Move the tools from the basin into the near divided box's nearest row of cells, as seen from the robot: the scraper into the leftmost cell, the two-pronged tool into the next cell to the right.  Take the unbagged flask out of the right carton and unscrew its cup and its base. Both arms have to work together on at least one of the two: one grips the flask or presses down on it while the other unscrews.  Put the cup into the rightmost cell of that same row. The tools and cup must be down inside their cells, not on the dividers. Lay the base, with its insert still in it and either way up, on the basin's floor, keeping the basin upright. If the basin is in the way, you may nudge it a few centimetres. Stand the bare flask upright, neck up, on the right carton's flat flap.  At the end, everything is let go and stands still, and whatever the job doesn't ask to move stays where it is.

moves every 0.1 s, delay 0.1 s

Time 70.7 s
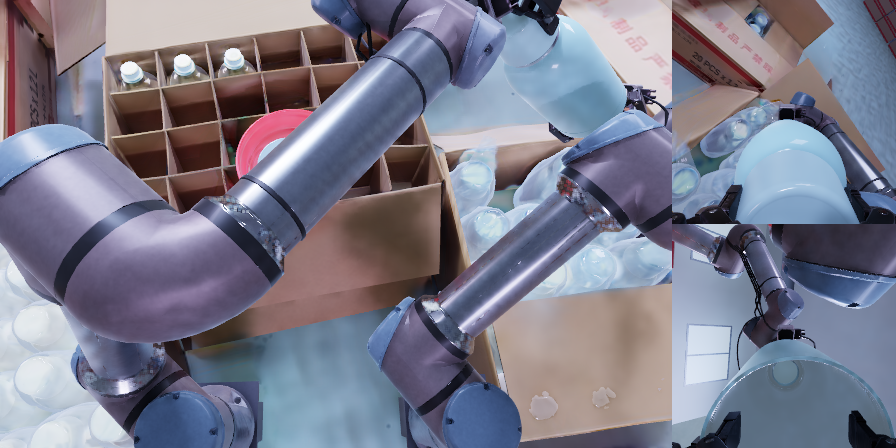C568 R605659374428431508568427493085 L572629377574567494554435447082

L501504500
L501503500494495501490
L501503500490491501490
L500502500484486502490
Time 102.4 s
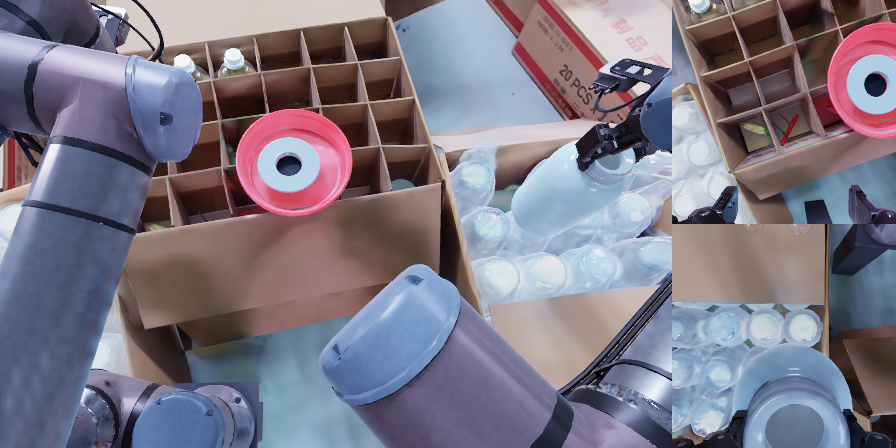C568 R610661339497600504401498488075 L430645338496600500599504487088

R558528409
R556528407502500499490
R554529407
R552530407502500499490
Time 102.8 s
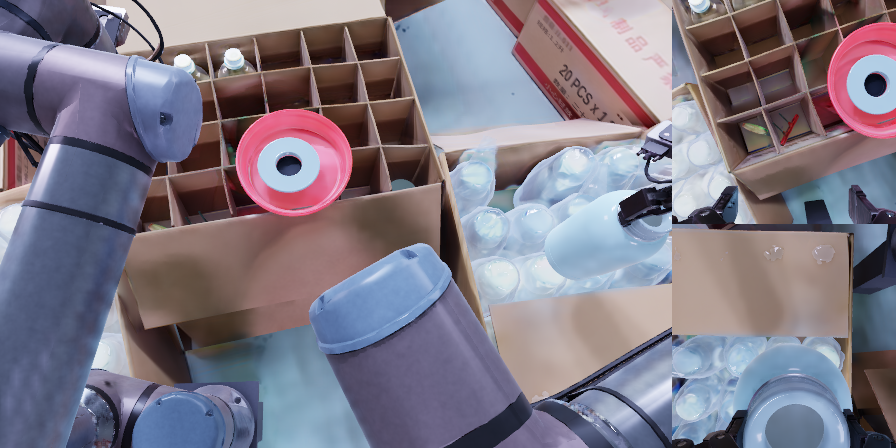C568 R625667317499600505401499488075 L430645338496600500599504487088

R547532408
R542535409
R534538412
R528540414
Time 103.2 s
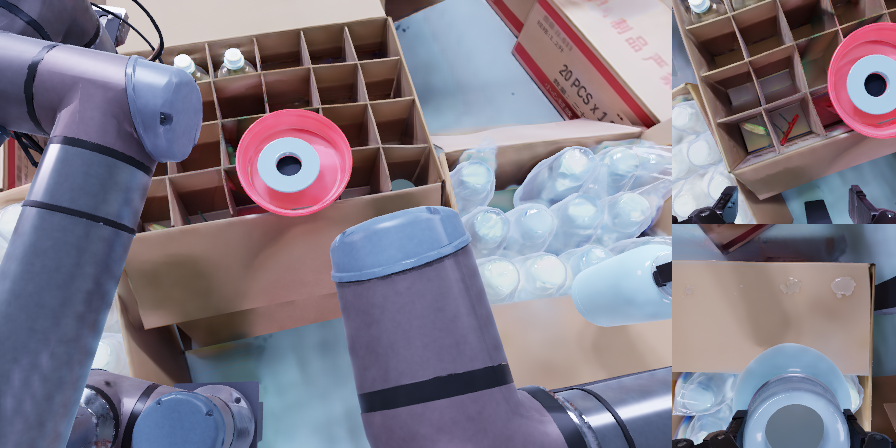C568 R638675296499600506401500488075 L430645338496600500599504487088

R521541426
R516541437
R510537456
R506534471
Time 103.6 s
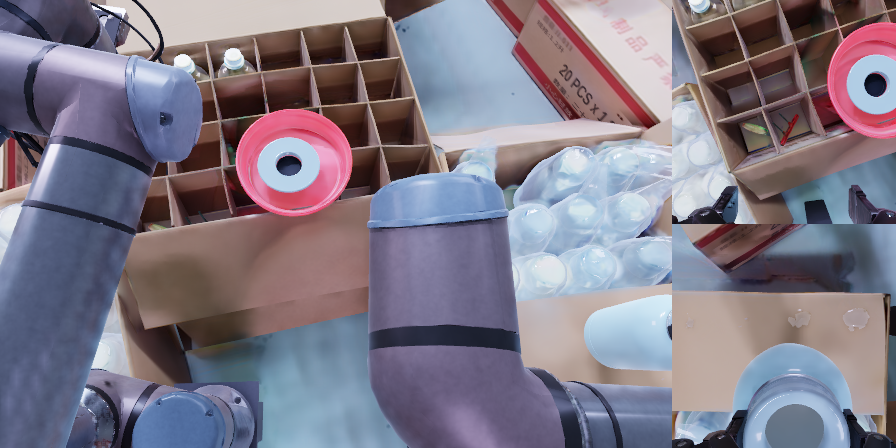C568 R644684277500600507401501488075 L430645338496600500599504487088

R503527484
R501521491
R500514496
R500509498
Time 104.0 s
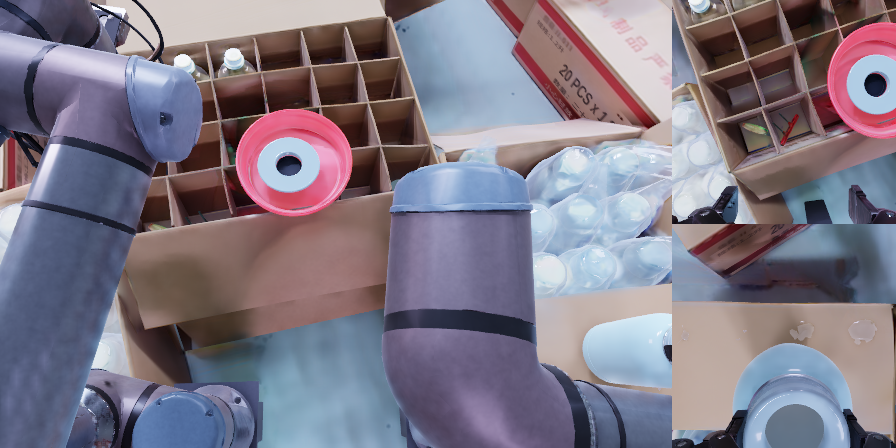C568 R645690272500600507401501488075 L430645338496600500599504487088

R499506499
R499504499
R499503499
R499503499
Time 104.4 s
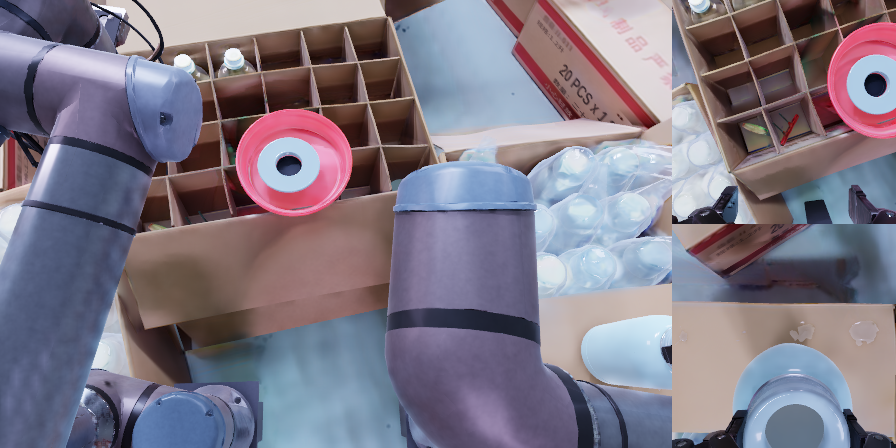C568 R645692272500600507401500488075 L430645338496600500599504487088

R500502500
hold
hold
hold
hold
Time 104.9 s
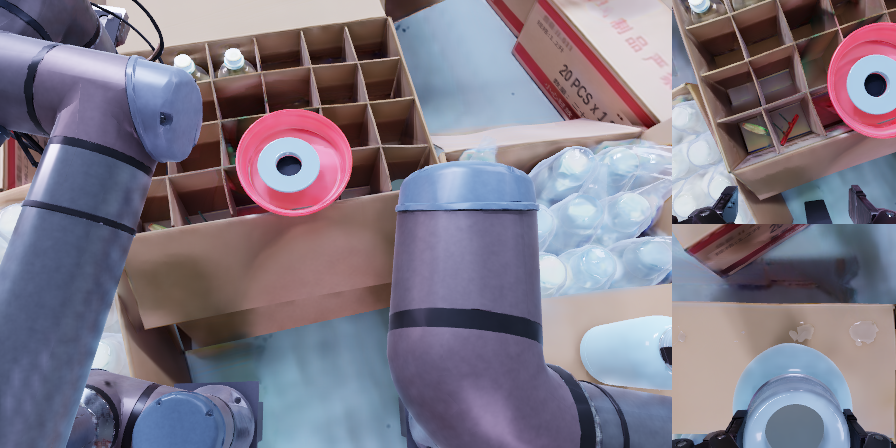C568 R645692272499600507401500488075 L430645338496600500599504487088

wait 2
R500500500
R500502500
R500503500
R500503500
R499504500
R499504500
R499504501
R500504501
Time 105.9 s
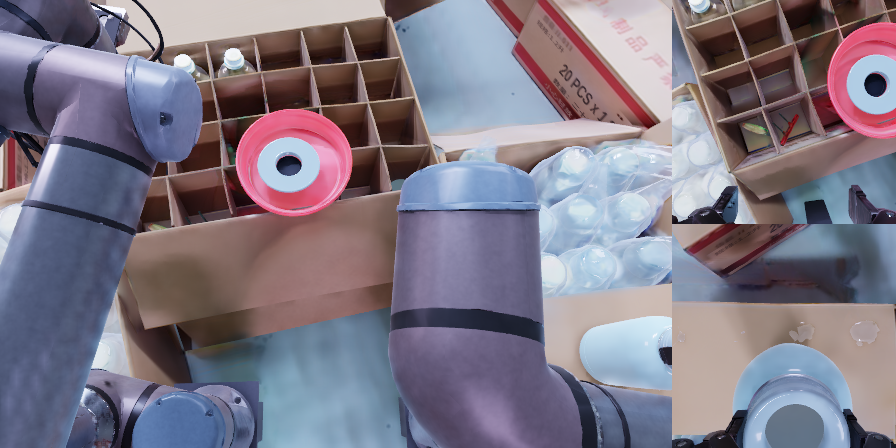C568 R645693272499600507401500488075 L430645338496600500599504487088

R500504501
R500505500
R500505500
R499505500
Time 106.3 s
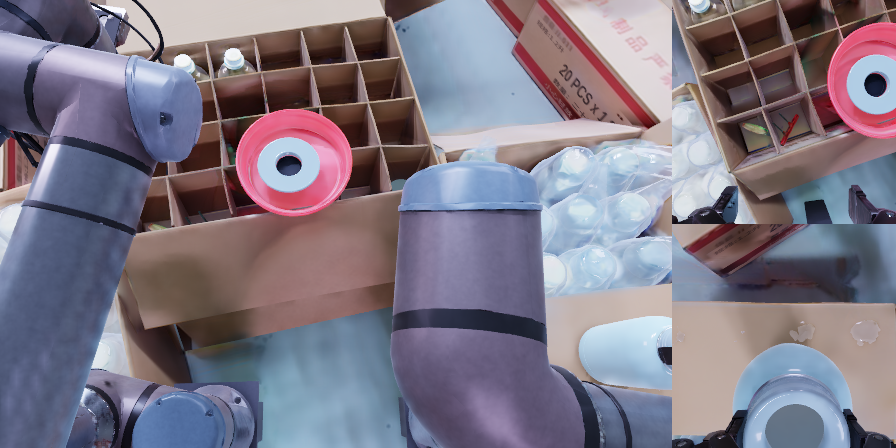C568 R645694272499600507401500488075 L430645338496600500599504487088

R499504500
R499504500
R500504500
R500504500
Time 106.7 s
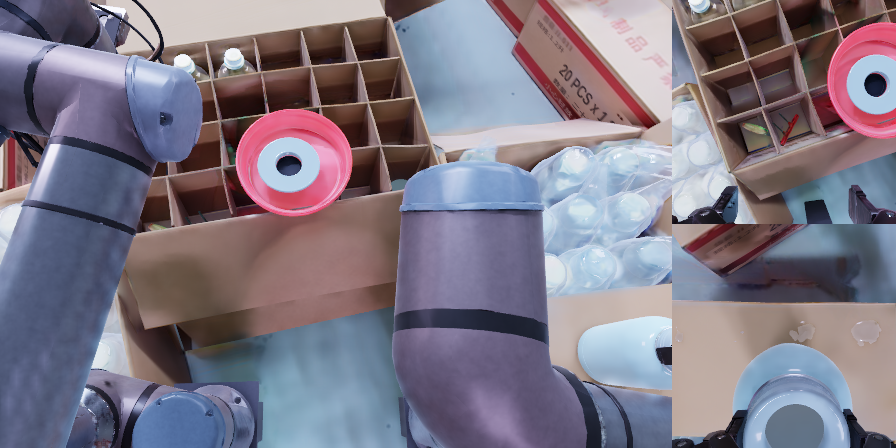C568 R645695272499600507401500488075 L430645338496600500599504487088

R500505500
R500505500
R499505501
R500500500
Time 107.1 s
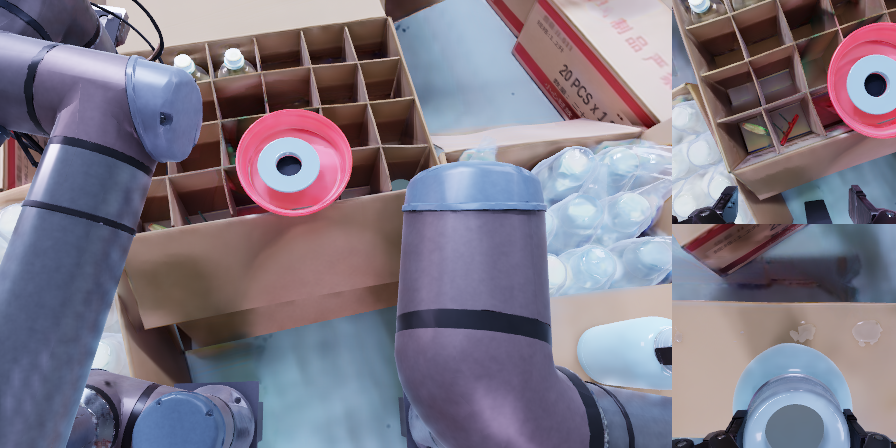C568 R645696272500600507401500488075 L430645338496600500599504487088

hold
R499499500
R499498500
R499498500
R500498500500500500514
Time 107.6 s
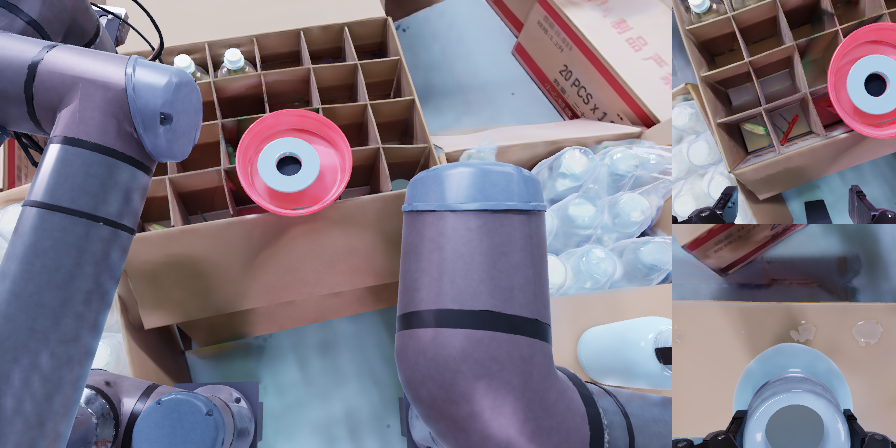C568 R645696272499600507401500488075 L430645338496600500599504487088

R500498499500500500512
R501492499500500499512
R500486499500500500512
R500471498500500500508
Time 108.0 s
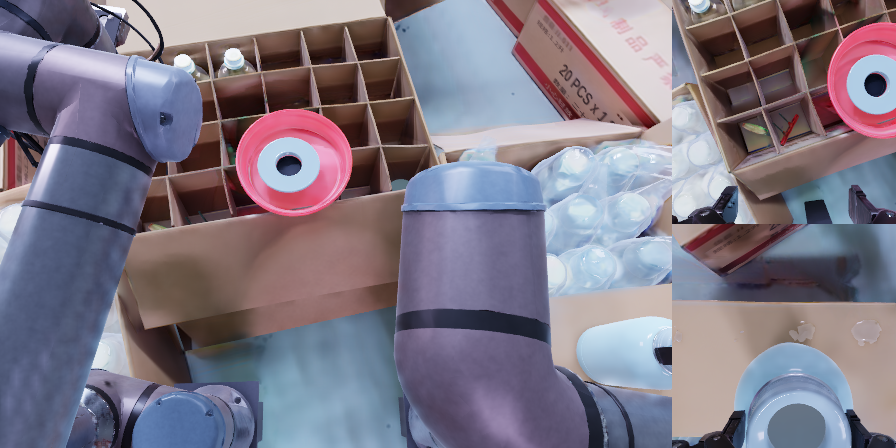C568 R645695272499600507401500488083 L430645338496600500599504487088

R500457497
R500446496
R500439495
R500445496
